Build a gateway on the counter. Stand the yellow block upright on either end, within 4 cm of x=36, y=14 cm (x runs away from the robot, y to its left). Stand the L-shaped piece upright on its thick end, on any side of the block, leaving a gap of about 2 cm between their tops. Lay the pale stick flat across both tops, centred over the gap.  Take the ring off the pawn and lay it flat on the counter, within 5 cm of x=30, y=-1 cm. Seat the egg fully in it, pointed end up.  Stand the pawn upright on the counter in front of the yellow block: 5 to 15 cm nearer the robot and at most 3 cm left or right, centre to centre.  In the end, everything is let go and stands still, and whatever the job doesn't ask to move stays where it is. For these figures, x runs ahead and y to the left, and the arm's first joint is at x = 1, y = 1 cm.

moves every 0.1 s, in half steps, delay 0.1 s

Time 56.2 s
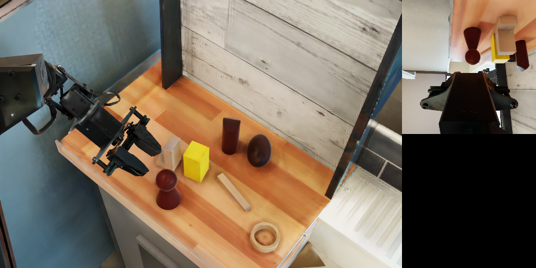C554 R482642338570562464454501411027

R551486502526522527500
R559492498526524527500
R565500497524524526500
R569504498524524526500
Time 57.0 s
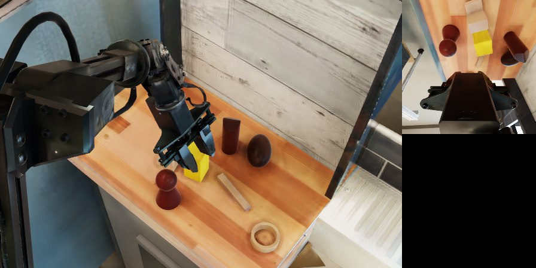C554 R499644339530593478433504426027

R558548494521524524500
R547552492517522521500
R537546490511516516500
R527540492509514513500
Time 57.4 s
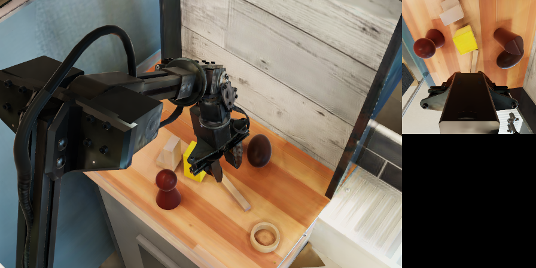C554 R507652339510599491423502436027

R519536494508512509500
R515532495507508507500
R513528493506506507500
R513526493503508505500
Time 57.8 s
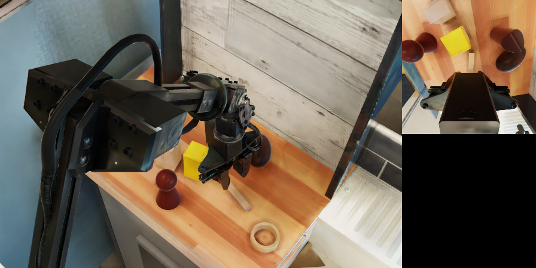C554 R509657340504600497420501439027

R511524494503508505500
R509522494503506505500
R511522494503506505500
R511520494503506504500
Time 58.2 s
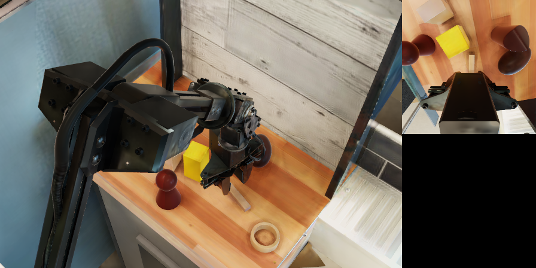C554 R509660340499600499419499441027

R511514494
R509508496
R507508496
R507508494
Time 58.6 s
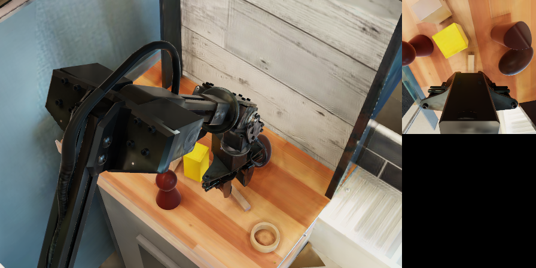C554 R509661340499600500418499442027

R507508496
R507504496
R504502497
R500502500
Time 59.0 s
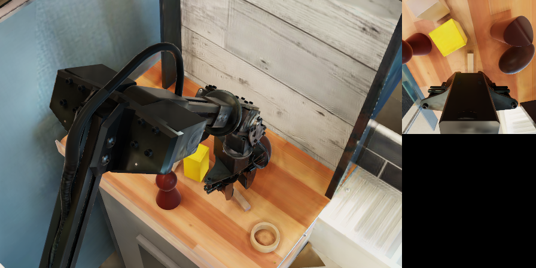C554 R510662339499600500418499443027

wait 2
R495510503500498500500
R489516508500496500500
R489520506
R491520506
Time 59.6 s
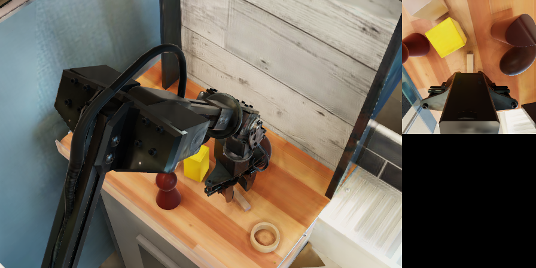C554 R510664339499600500418499443027

R493516504
R495510503
R495504503500498500474
R495500505502498500474
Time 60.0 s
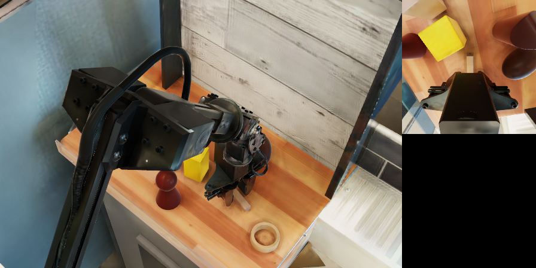C554 R510667339499600500418499443013

R495500503500498500488
R495500503500498500492
R493500504500498500492
R494500501500498500492
R499492496
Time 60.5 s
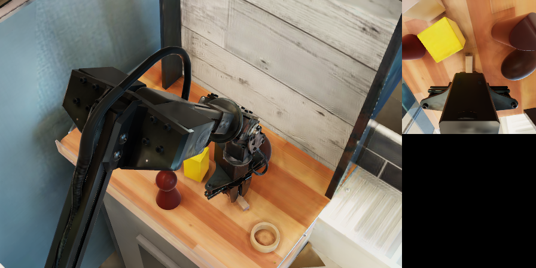C554 R510667339499600501418499443010

R505482493498502500492
R508464490
R512450489500504498492
R509462494
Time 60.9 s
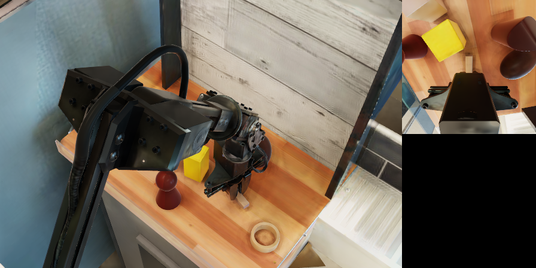C554 R510664340499600501418499443010

R505482497
R503494495
R503494495
R505494495
R505494495
R504496497
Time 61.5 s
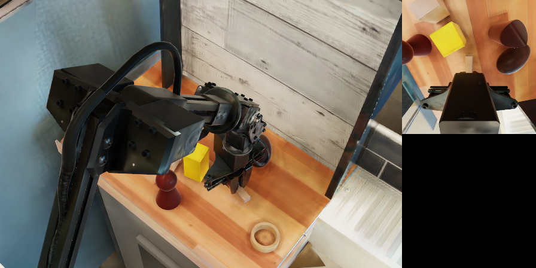C554 R510660340499600501418500443010

R504498497
hold
hold
hold
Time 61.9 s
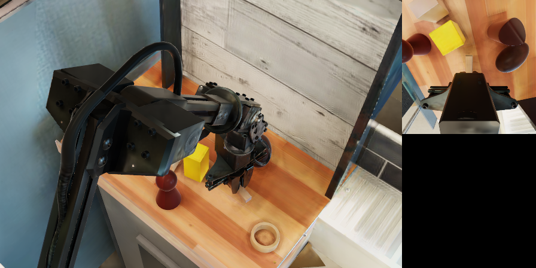C554 R511660340499600501418500443010

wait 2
R497468505505496495491
R496434511513490491492
R491400524522482485492
R480384533525476483492
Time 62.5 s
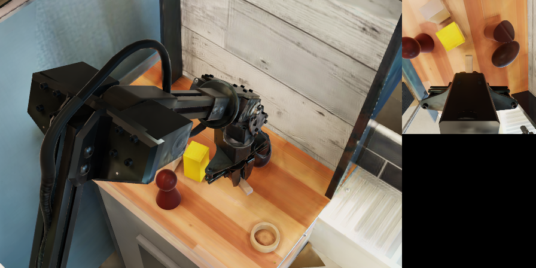C554 R511652340503600506419506442010

R468384533523472483492
R452390536521466483492
R437430541512460489492
R427462544503458493492
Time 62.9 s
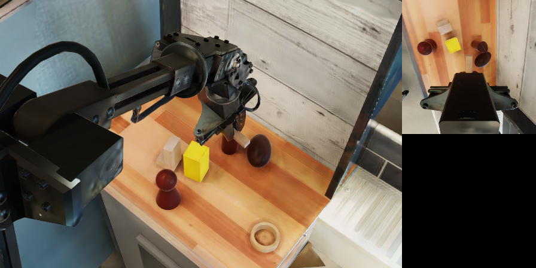C554 R505629346511597522434524429010

R449486531499472496491
R458522525492476502492
R461546526484472503492
R464544522486476503492
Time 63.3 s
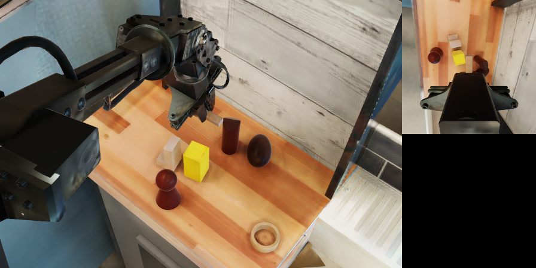C554 R497630350508598521446522419010

R472560514483482506492
R478570513479484506492
R480574510479484506492
R485548505487488505492
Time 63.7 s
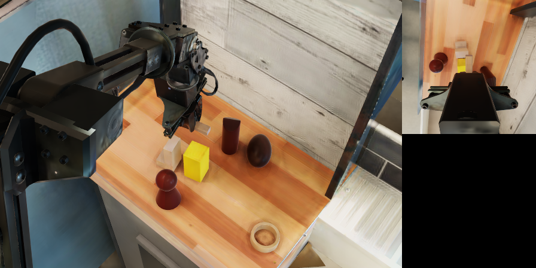C554 R493641352502600510454510412010

R489538504492492502492
R493540504492494502492
R493532504494494501492
R491524506498494500492
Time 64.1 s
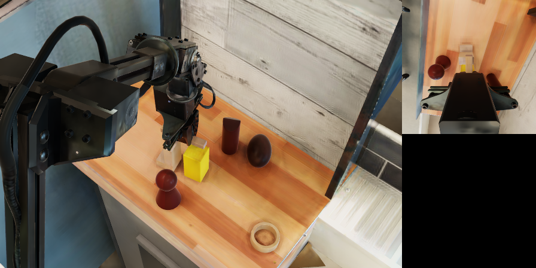C554 R492648352499600502456502410010

R493518506
R493514506498496500518
R493508506500496500518
R493508506500496500514
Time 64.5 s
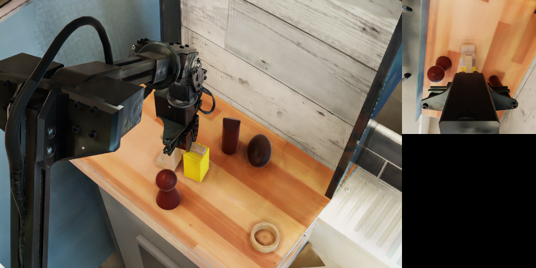C554 R492650351499600501456500410025

R493506506
R493506504
R493506506
R495506503
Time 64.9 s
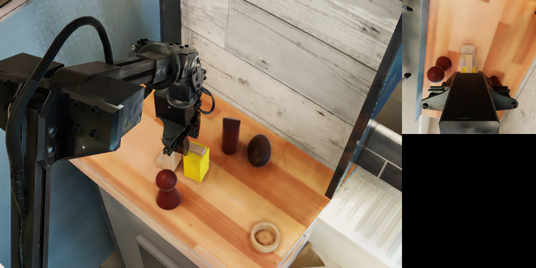C554 R492651351499600500457500410027

R504480497500502500500
R512456489498508500500
R511464494500506500500
R508480500
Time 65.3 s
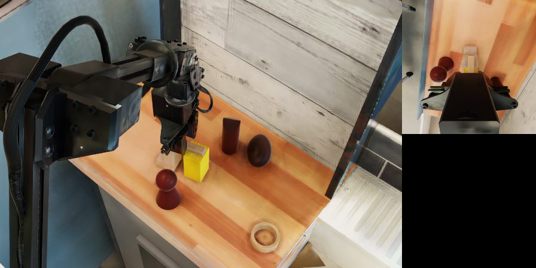C554 R491648351498600500458499409027

R506490499
R505492497
R504494497
R504494499
R504496497
R502498498
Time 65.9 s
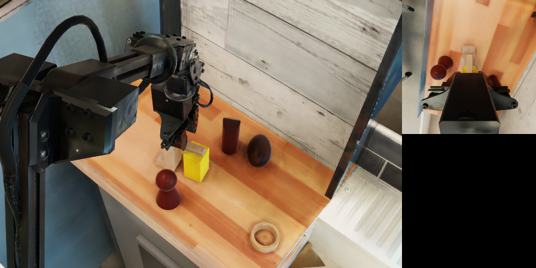C554 R491647351499600500458500409027

R504498499
hold
hold
hold
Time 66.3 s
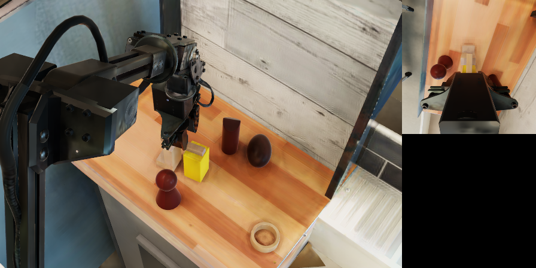C554 R492647351499600501457500410027

hold
hold
R502490502502508502529
R504484501503516504529
R526480505506528507516
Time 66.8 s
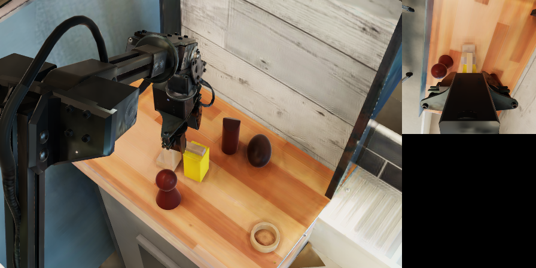C554 R492646351499600500455500411046

R540478508508534509500
R561488510508536511500
R573500507508538511500
R579512508508538511500
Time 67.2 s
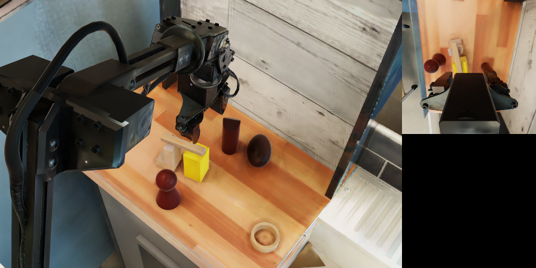C554 R501640354495600508437503422055

R576528503504534511500
R553524499502524508500
R543530499502522508500
R538536505502524508500
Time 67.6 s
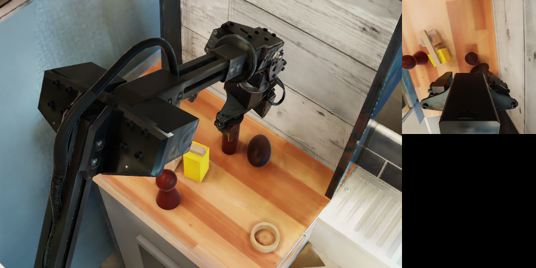C554 R514643355491599515422502438055

R537538503502522508500
R526528499501514506500
R514528499501514504500
R509528502501514504500
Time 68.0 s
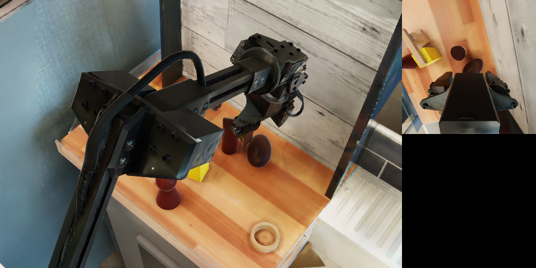C554 R519648355489598516415499447055

R506530501501512504500
R508528500501510504500
R506522501501510504500
R506524501501510504500
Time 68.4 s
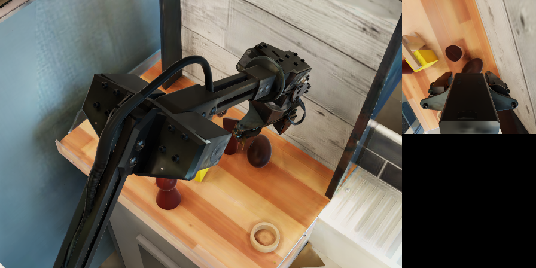C554 R520651355487598517412497453055

R509522502502508502500
R506522501502510502500
R504518499500508502500
R500512502
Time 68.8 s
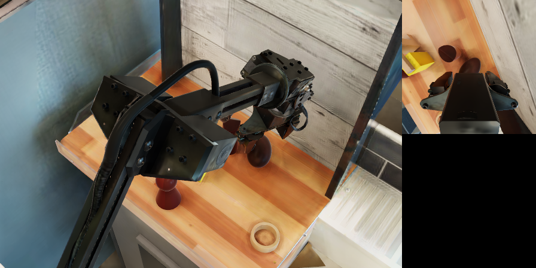C554 R521654355488597519410497457055

R500510500
R500508500
R500508500
R500508500
R500506502
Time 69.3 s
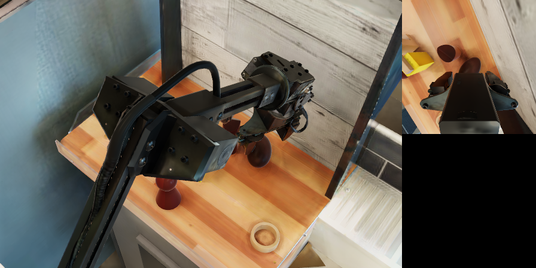C554 R521654355487597518410496457055

R500504500
hold
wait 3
R495518507502496500500
R491534514504494497500
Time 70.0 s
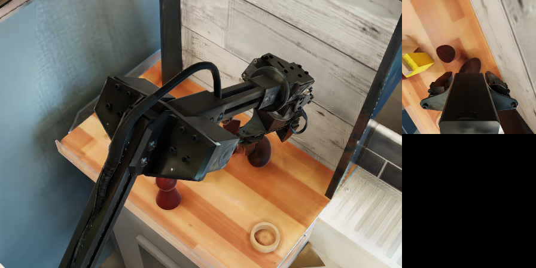C554 R521655356487597519409496458055

R490540512502494498500
R489538508
R493526506
R493516504
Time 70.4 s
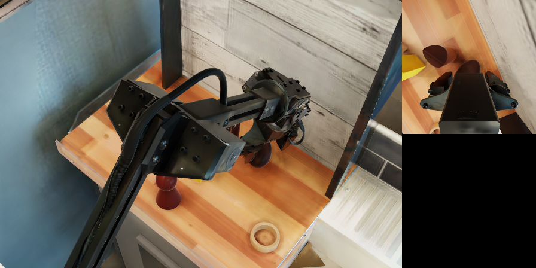C554 R522663356488597520409497459055

R493506506500496500460
R495502505500496500460
R493500504500496500460
R493500504500496500460
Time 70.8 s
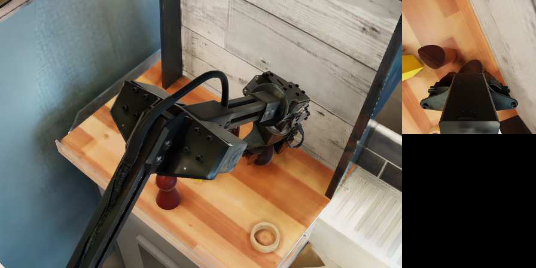C554 R522664356488597520409497459045

R495500503500496500460
R496490499
R497482495496498501490
R500462490
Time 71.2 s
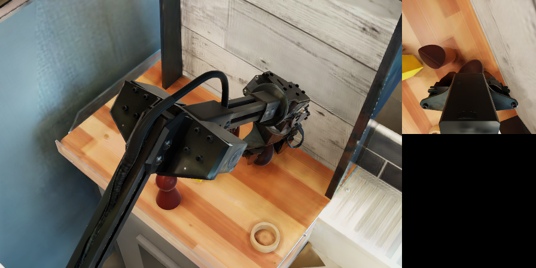C554 R522664356488597520409497458045

R502446487496502501490
R505454493
R504476497
R501494496
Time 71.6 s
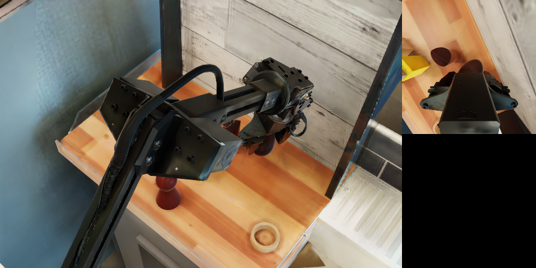C554 R521657357487597520409497459045

R501494496
R502494498
R502494498
R500494498
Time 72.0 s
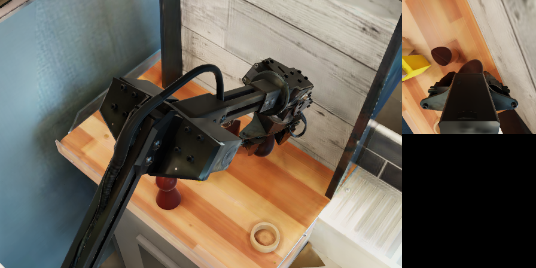C554 R521657356487597520409497459045

R500496500
hold
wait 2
R500494498502490498490
R499492496503484495490
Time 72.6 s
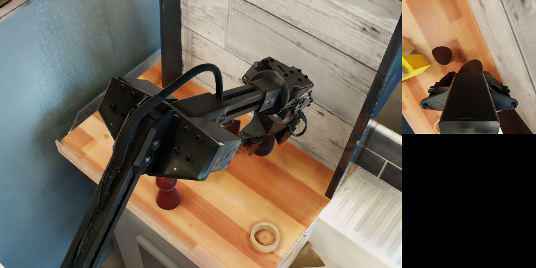C554 R521657356488597520409497458045

R498492480505474495490
R496494462503466495490
R495502446500468500490
R499508435500470502490
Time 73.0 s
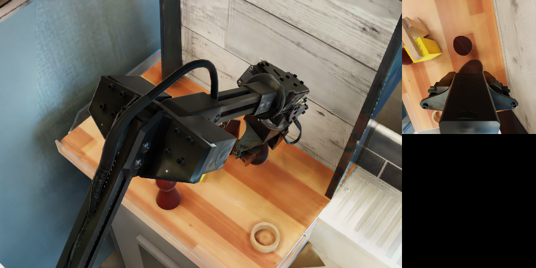C554 R518656349484598515424497435045

R502522440500470502490
R504530450500470502490
R504532471500480502490
R503536487500490502490
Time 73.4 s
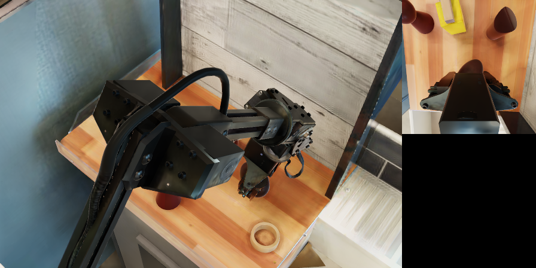C554 R518659339480597511440497420045

R503530495
R502526498
R504516497500502502514
R504510499500500500512
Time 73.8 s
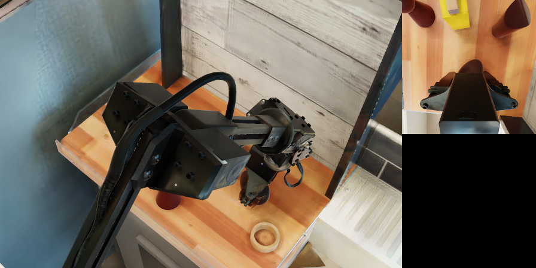C554 R518663339480597510442496418045

R504508499502500500510
R504508497
R502508498
R504508499
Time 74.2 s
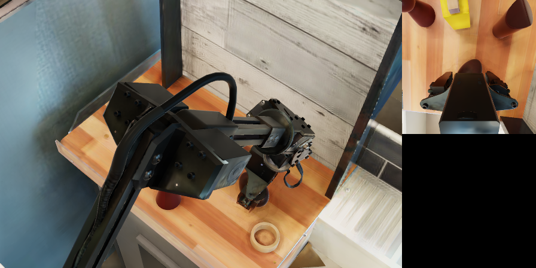C554 R518663339480597511443497418055

R502506498
R504490497
R504474501
R508448498500500498500
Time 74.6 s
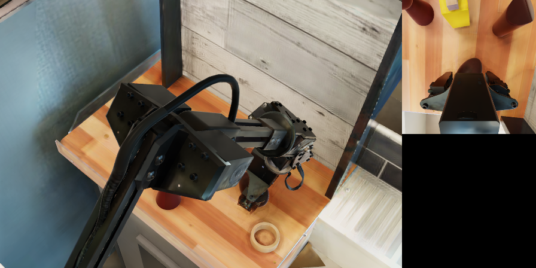C554 R518664338480597511442497418055

R509430496
R511444502
R509476502
R502492500
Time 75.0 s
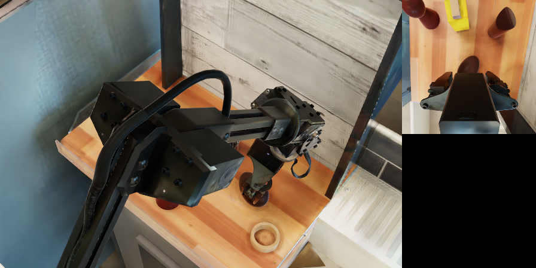C554 R519656338479597512442497418055

R502492498
R502494498
R502494498
R500494500
hold
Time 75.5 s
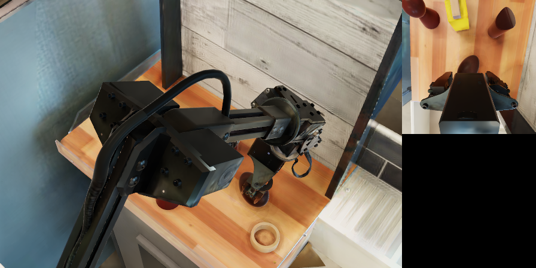C554 R519655338479597511442497418055

hold
hold
R500498500495506495500
R498496502490512490500
R493494506485516487500
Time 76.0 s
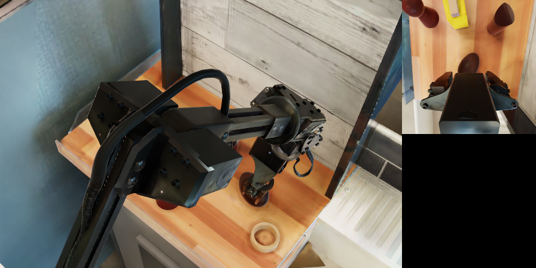C554 R520655337482598509438496421055

R491494508482518483500
R480498514482516483500
R477500519482514483500
R479502519480514484500
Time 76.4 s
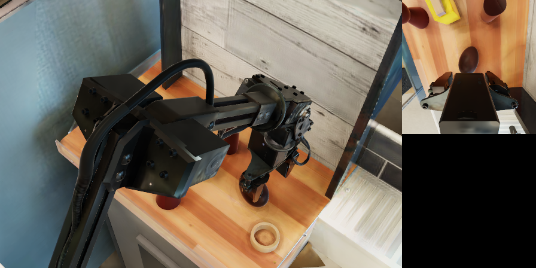C554 R520654336496600496423494436055

R479506519482514483500
R480510514480516484500
R482512512480518484500
R484518509478518484500
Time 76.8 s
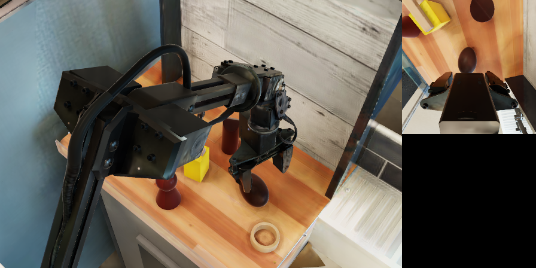C554 R519652338507598483413498451055

R485522507478516484500
R487518507486506493500
R487512507
R491508506
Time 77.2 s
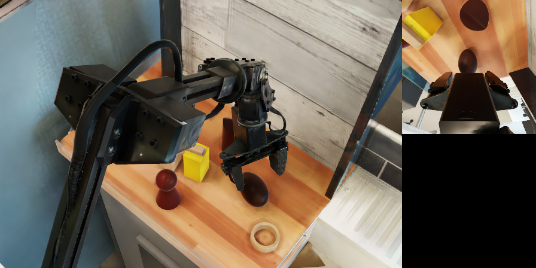C554 R518654338512596473409500459055

R493508504
R493506506
R493508506
R493504504
R494504501
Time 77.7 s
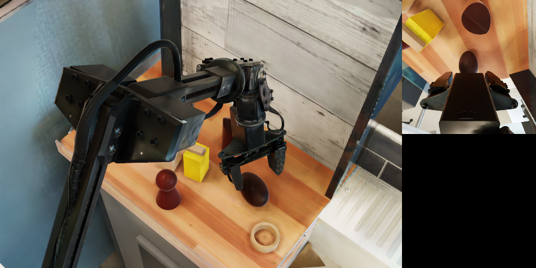C554 R518655339512595473409499458055

hold
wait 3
R506522489500502500500
R509546476498506500500
R510546478
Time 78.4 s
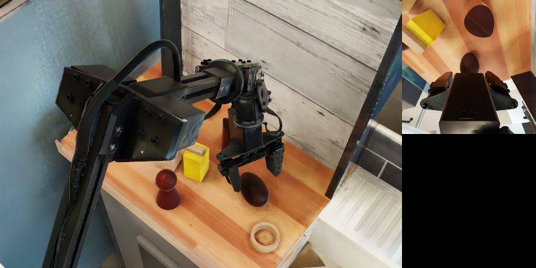C554 R517658339512595472409499458055

R507542484
R508528490
R509516492
R509508494502502500460
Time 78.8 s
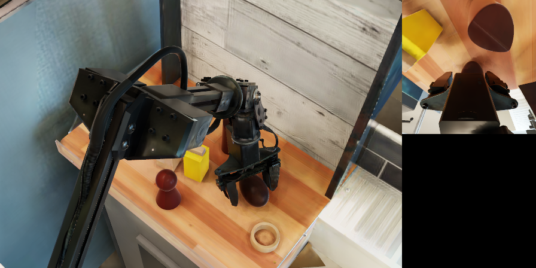C554 R517664337511595471409498458055

R509504494502502500460
R507502494502502500460
R507502494502502500463
R507500496502502500463
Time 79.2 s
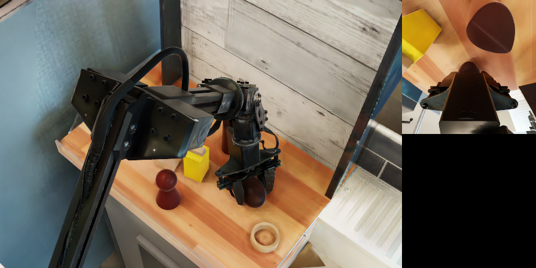C554 R517664337512595471409498458038

R509500494502502500463
R504490499
R498480502
R496456509502500502490
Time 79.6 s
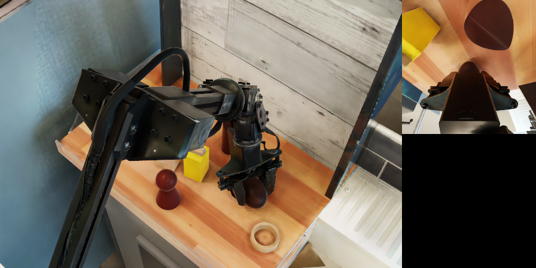C554 R517664337512595471409498458038

R492440512
R498450513
R498474511
R495488507
